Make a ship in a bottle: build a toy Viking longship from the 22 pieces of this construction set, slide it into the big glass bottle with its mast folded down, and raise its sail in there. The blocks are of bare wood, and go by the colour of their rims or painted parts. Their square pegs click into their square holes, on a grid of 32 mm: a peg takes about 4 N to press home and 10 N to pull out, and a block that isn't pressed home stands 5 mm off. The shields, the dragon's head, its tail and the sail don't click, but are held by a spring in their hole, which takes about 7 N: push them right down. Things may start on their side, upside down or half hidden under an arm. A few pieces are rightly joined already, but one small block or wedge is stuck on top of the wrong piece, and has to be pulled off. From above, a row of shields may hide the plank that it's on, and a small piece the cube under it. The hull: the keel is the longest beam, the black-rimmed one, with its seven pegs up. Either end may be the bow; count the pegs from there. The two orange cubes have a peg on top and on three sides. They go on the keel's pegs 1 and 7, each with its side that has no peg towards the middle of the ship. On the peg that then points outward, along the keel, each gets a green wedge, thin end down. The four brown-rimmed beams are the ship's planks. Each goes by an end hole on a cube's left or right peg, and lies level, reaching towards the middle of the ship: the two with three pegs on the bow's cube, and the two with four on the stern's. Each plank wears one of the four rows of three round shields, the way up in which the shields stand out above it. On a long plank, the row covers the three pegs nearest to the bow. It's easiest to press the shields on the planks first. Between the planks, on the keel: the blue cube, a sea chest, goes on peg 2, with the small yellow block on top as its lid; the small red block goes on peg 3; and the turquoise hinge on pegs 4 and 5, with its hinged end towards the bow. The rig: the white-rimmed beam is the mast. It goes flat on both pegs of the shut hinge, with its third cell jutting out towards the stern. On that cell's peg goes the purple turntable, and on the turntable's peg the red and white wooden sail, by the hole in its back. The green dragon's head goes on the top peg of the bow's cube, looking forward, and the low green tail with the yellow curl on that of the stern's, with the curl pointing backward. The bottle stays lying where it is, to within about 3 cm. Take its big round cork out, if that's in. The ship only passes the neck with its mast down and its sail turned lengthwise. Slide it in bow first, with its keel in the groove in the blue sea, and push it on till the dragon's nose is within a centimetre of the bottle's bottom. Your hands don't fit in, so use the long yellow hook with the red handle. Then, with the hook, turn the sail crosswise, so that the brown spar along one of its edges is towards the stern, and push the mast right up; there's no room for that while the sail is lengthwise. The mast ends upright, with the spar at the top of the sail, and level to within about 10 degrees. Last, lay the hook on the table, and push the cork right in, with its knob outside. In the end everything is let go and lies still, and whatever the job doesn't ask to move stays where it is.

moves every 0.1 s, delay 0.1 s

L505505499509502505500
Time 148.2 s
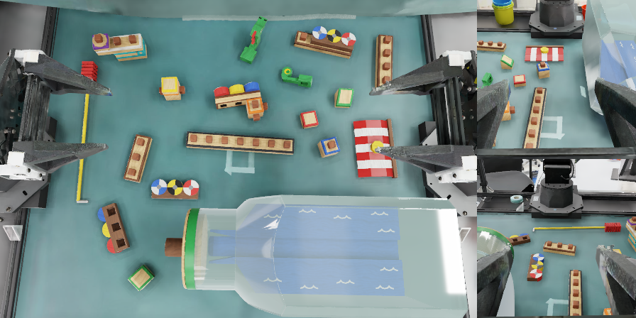C578 R544591281400507499499498600066 L458595283599514497498496400065

L509509497519504509500
L515514495532510514500
L519515493540514517500
L521521492547520520500
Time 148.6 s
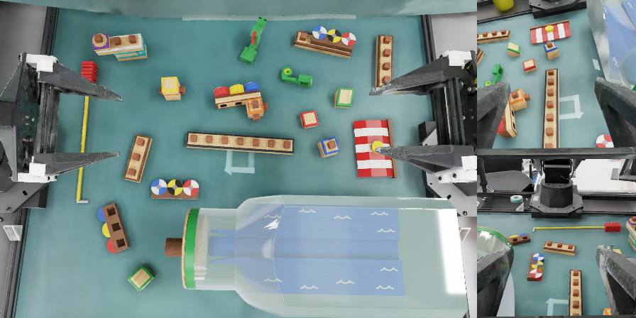C578 R544591281400507499499498600066 L461601282596529496489522403065

L522524492550525522500
L520527492548530523494
L518527490544533523494
L515528489541537523494
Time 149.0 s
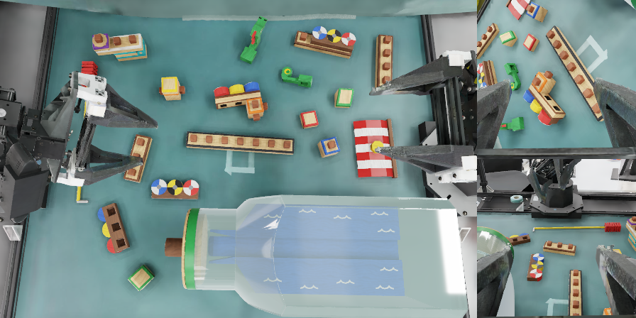C578 R544591281400507499499498600066 L468615278578563494442567454061

L513528489540540523500
L510528490536543522500
L508528490534546521500
L505527490529549521500
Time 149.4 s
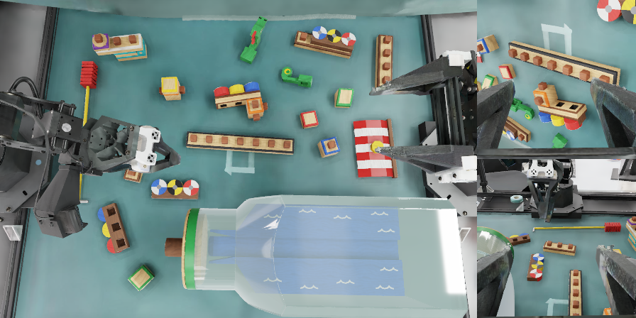C578 R544591281400507499499498600066 L470627276555583495418555518058

L503527490526551522500
L500526490522553522500
L499525491518554522500
L498521492513550520500
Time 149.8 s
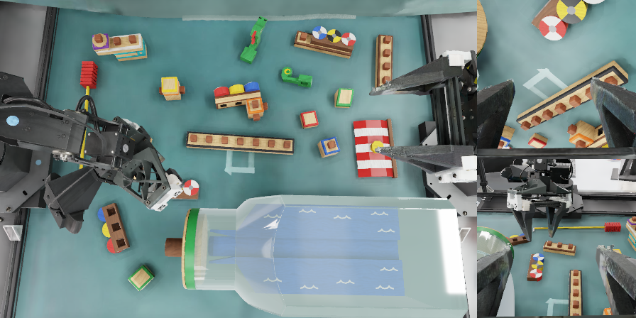C578 R544591281400507499499498600066 L470639273525597498443516581058

L497517494509545518500
L498517494505534513500
L499518496502523509500
L501514497501512504500
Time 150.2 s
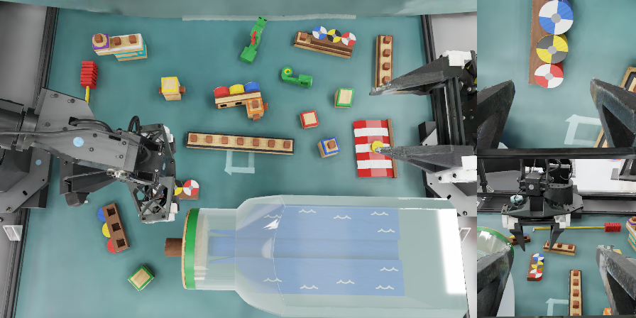C578 R544591281400507499499498600066 L469649272502600502494498600058

L501509498501506501500
L502505497501503499500
L501504498501503499500
hold
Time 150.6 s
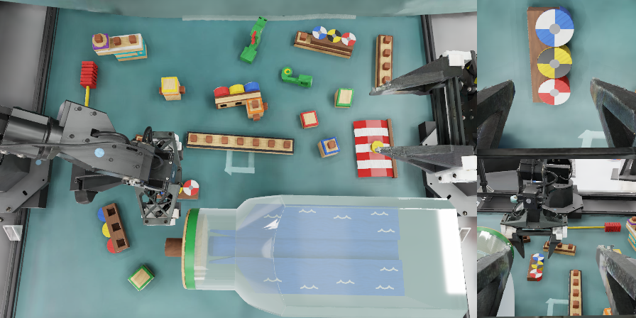C578 R544591281400507499499498600066 L469653271500600503499497600058

L499498500
L498497501
L497496500
L499496500
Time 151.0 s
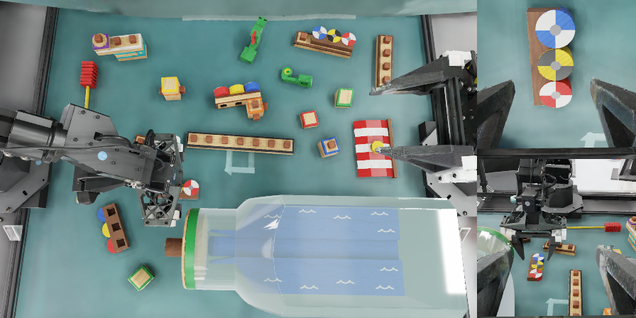C578 R544591281400507499499498600066 L469654271500600503500497600058

L500495500
L500496500
L501497500
L500498500
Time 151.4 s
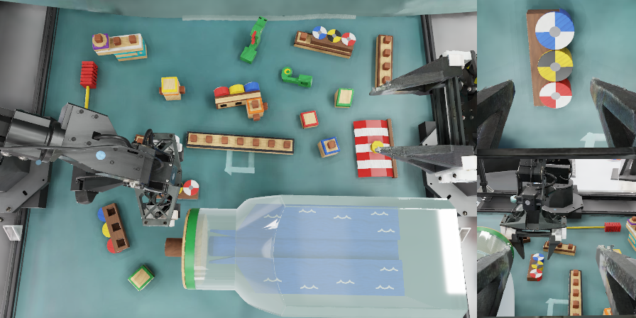C578 R544591281400507499499498600066 L469654271500600503500497600058

L501498500
hold
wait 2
L500514500
L500528499500499499500
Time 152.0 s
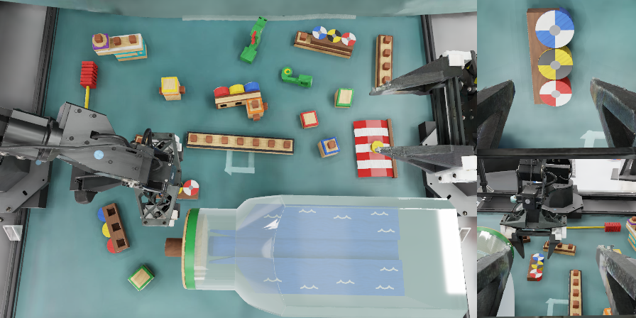C578 R544591281400507499499498600066 L469654271501600503500497600058

L499533499
L498531500
L497521500
L496514500
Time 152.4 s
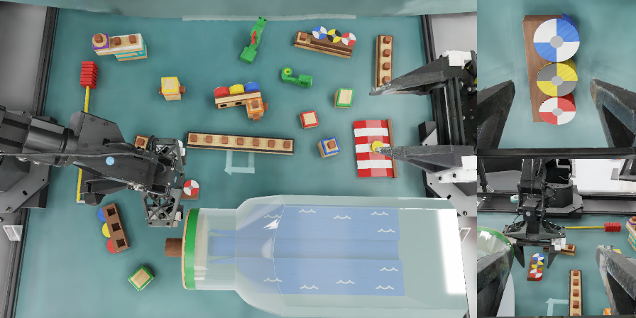C578 R544591281400507499499498600066 L469661271503600503501497600058

L497508500
L497508500
L497507500
L497506500
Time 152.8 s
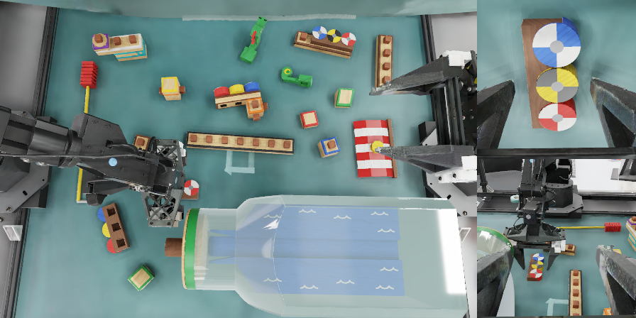C578 R544591281400507499499498600066 L469663271503600503500497600058

L498505500
L498503500
L499502500500500501460
L499501500500500501460
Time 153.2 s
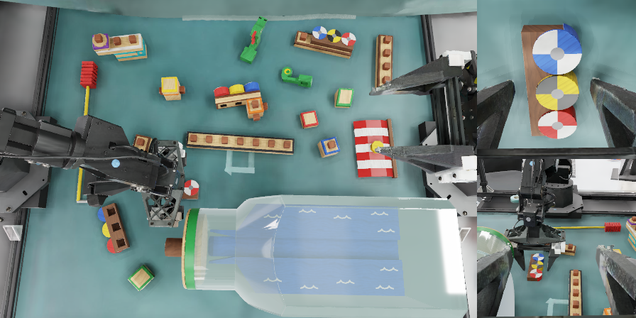C578 R544591281400507499499498600066 L469664271502600503500497600052

L500500500500500501460
L500499500500500500465
L500500500500500500465
L500500500500500500465
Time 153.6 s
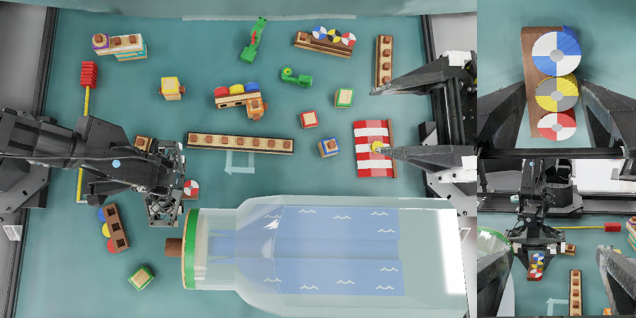C578 R544591281400507499499498600066 L469664271501600503500497600037

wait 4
L501487500
L501474500
L495456504498494499490
L492442507497488497490
L480440513496478495490
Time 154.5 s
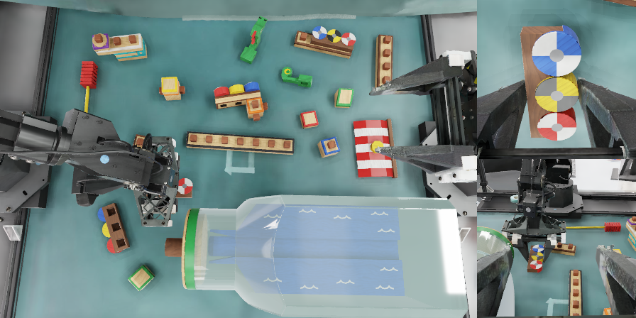C578 R544591281400507499499498600066 L466656271499600503497497600037

L470443519496470495490
L468455519496459492490
L470467517497451489490
L476488518498445493490
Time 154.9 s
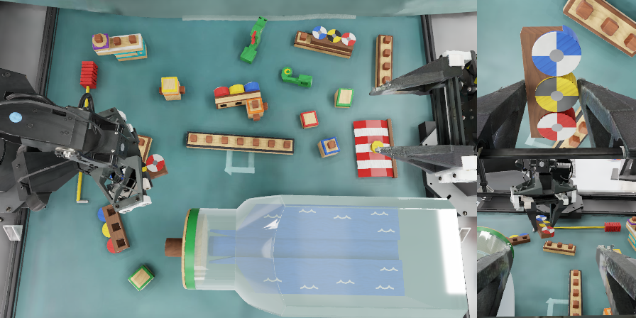C578 R544591281400507499499498600066 L454637276507600499448504585037

L481505521498443498490
L485522523498448505490
L487530523498453509490
L490535516498469508490
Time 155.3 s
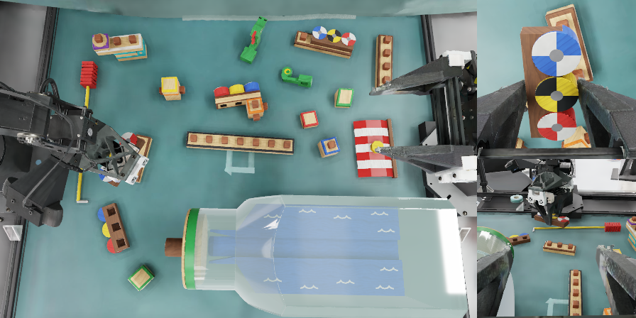C578 R544591281400507499499498600066 L449640281505600501409504541037

L494536511499482506490
L497529507499492503490
L500520506500496501490
L500515506
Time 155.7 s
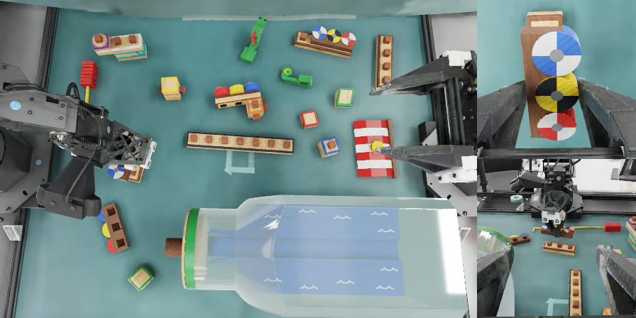C578 R544591281400507499499498600066 L447650284498600501402498521037

L499513506
L499509506
L500506504
L500504503
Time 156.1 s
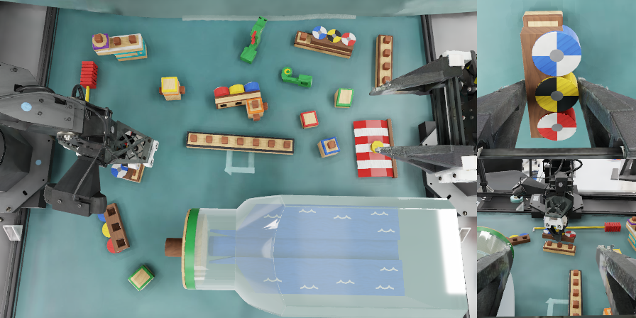C578 R544591281400507499499498600066 L447653285498600501402498520037

L500503503
L500502503
L500502503
L500502502
L499501502
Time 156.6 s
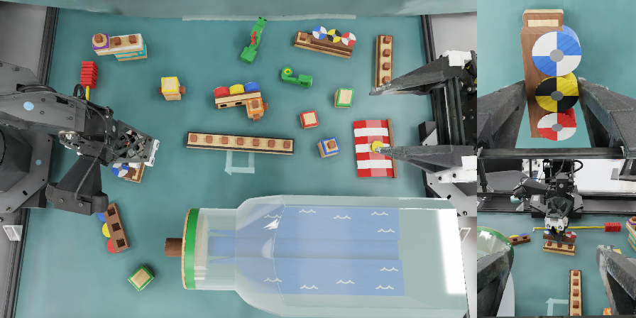C578 R544591281400507499499498600066 L447654286498600501402498519037

hold
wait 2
L499504500501499500490
L499508500502499500490
L500508500
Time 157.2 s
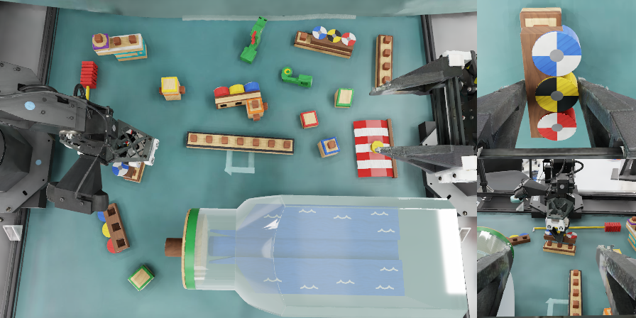C578 R544591281400507499499498600066 L447655286498600502402498519037

L500508499
L500505498
L499502498
L500500498
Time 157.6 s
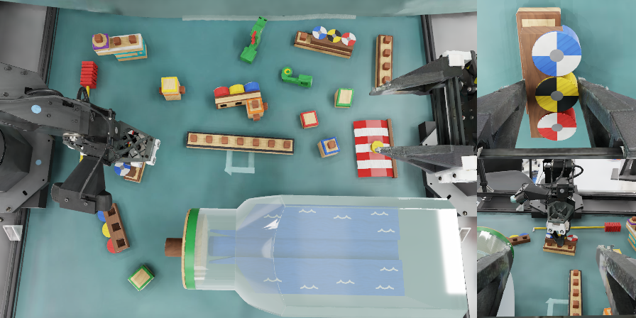C578 R544591281400507499499498600066 L446657287498600503402498518037

L500500498
L501500497
L501500498
L500500498
hold
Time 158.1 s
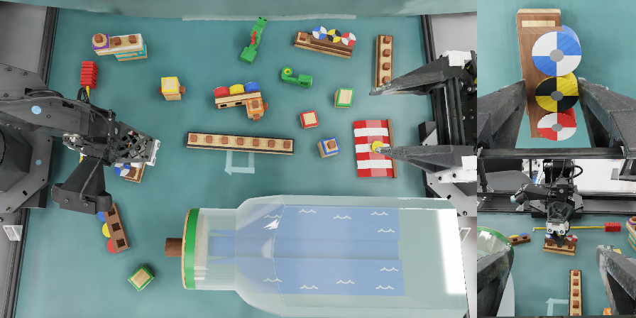C578 R544591281400507499499498600066 L446657286498600503402498518037

hold
hold
hold
L500500499
L501499498500501499490
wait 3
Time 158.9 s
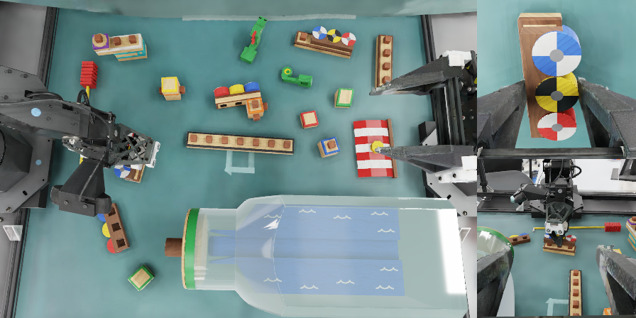C578 R544591281400507499499498600066 L447657286499600503402498519037

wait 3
L500501501
L500502501
L499504501
L500506501
L499508501
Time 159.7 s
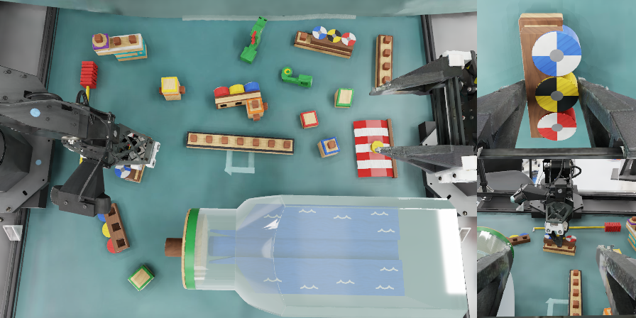C578 R544591281400507499499498600066 L447658286500600503402500519037

L497509502
L495511502500499503490
L493512501500499503490
L500500500500500500490
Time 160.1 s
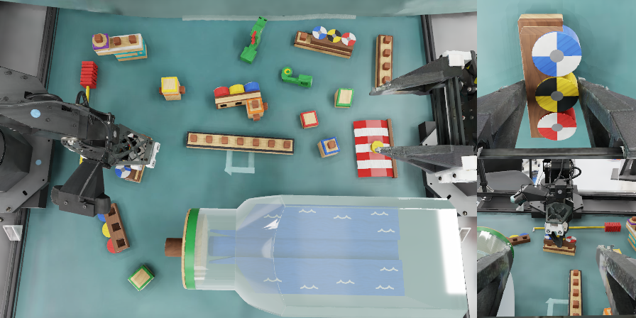C578 R544591281400507499499498600066 L447658286500600503402500519037

L500500500
L498502500
L499501501
L497503501500499502490
L495504502
L494507501500499504490
L492509501500499505490
L491510501500499505490
L489511501500499505490
L488511500500499505490
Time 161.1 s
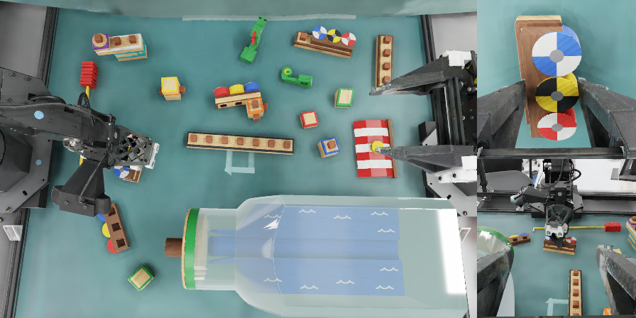C578 R544591281400507499499498600066 L445660286498600503402497520037

L489511500500499505490
L487512500499499506490
L485513500499499506490
L483515500500499507490
L480517500500499508490
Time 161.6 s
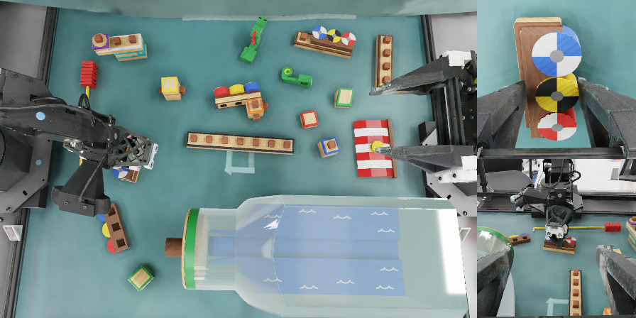C578 R544591281400507499499498600066 L445661286497600503402497520037

L500500500500500500490
L500500500
L498502500
L497502500
L498502500500500501514
L498502500500500501514
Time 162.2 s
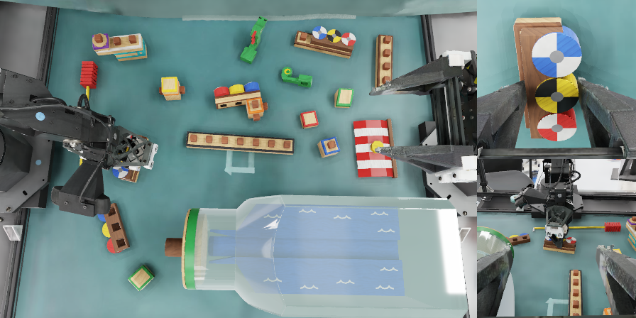C578 R544591281400507499499498600066 L445661286498600503402497520037

L497502500500500501512
L499502500
L499502500
hold
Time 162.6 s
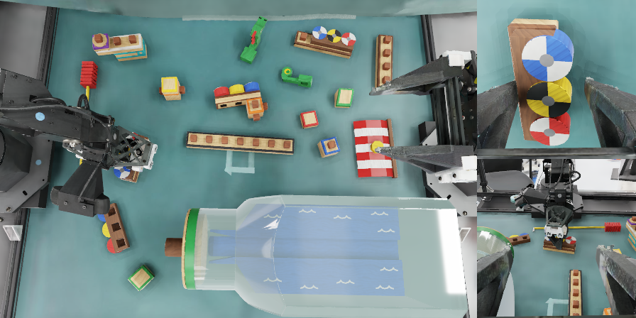C578 R544591281400507499499498600066 L444661286497600503402497520049

hold
L499491500
L500480500
L500469490500494500500
L504462480500489498500
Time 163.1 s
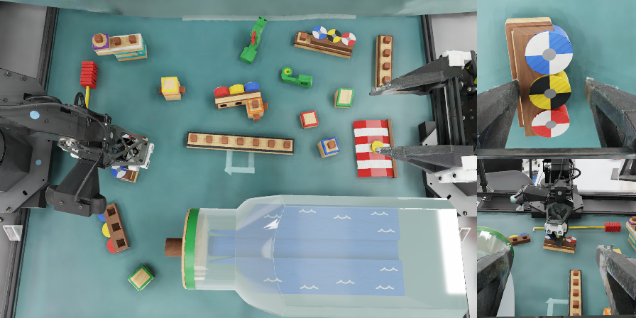C578 R544591281400507499499498600066 L442657285494600503402494517049

L502469466499483497505
L499477458499478496505
L495485455499476497505
L493489456499476497500
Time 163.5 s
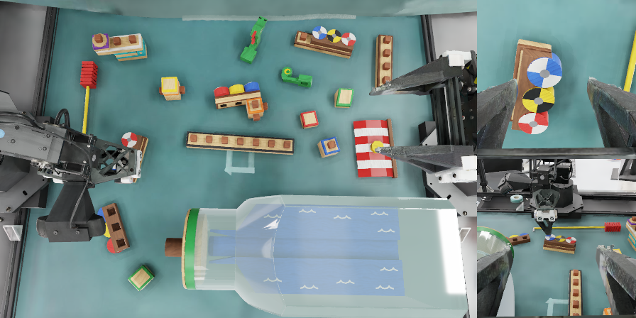C578 R544591281400507499499498600066 L440650274494600502400494493054

L492492462499479497500
L492493467499482497500
L494500476499487498500
L496508484499491498500
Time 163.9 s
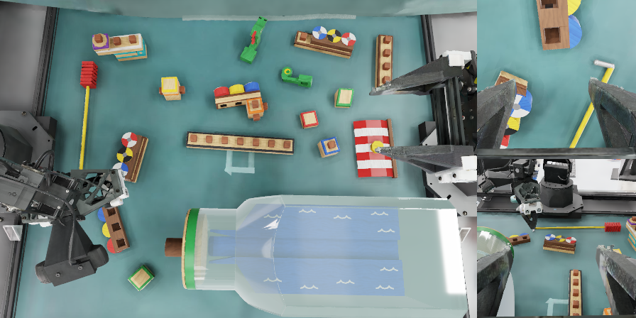C578 R544591281400507499499498600066 L436648262496600501406496468056

L498512490498495499500
L500512492
L500511494
L500510494499500500500
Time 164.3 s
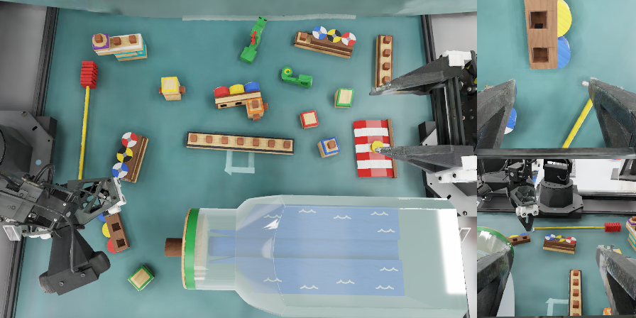C578 R544591281400507499499498600066 L435652258496600499408496462056

L501506495
L501503497
L502500498
L502500499
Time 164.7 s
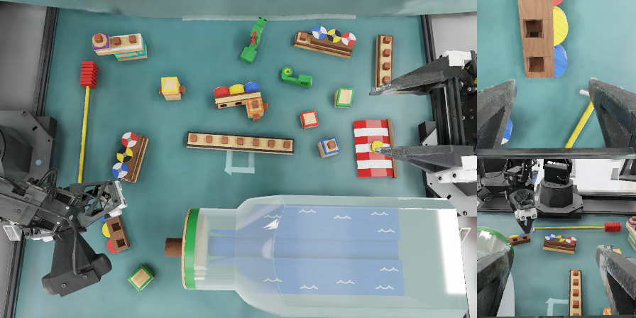C578 R544591281400507499499498600066 L435654257496600499408495462056

L502500499
L502500499
L502500499
L502499499
L502499499
L502499499
hold
L502499499
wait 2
L501499499
hold
L504504501501501498500
L507510502502501497500
L504517500501500498500
L500521498499499500500
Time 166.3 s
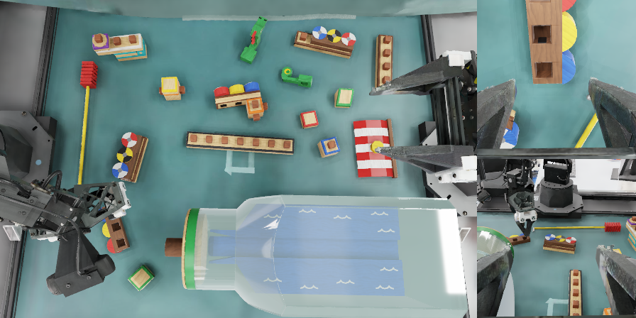C578 R544591281400507499499498600066 L437656257498600499407498463056

L497523499
L495523501
L494516503
L494509503
